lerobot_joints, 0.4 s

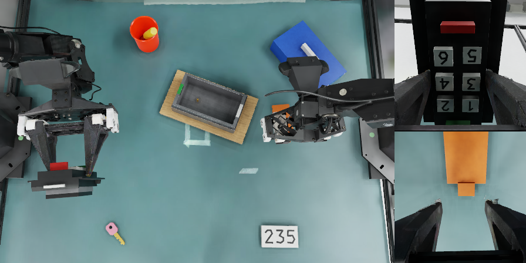R joints -1 -7 48 3 46 81, -4 -199 45, -5 6 -100, 9 -99 -6, 39. L joints 25 1 47 -76 103 139, -94 198 219, -99 -10 2, -10 99 2, 48. Camera -149 -7 769, 21 1 -98, 0 -100 -1
{"right_j1.pos": -1.0, "right_j2.pos": -6.8, "right_j3.pos": 47.5, "right_j4.pos": 3.0, "right_j5.pos": 46.1, "right_j6.pos": 81.3, "right_grip.pos": 59, "left_j1.pos": 24.8, "left_j2.pos": 1.3, "left_j3.pos": 46.9, "left_j4.pos": -76.5, "left_j5.pos": 103.4, "left_j6.pos": 139.3, "left_grip.pos": 72}

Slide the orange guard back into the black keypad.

{"right_j1.pos": -1.0, "right_j2.pos": -5.1, "right_j3.pos": 47.8, "right_j4.pos": 2.2, "right_j5.pos": 45.3, "right_j6.pos": 81.9, "right_grip.pos": 60, "left_j1.pos": 24.8, "left_j2.pos": 1.3, "left_j3.pos": 46.9, "left_j4.pos": -76.5, "left_j5.pos": 103.4, "left_j6.pos": 139.3, "left_grip.pos": 5}
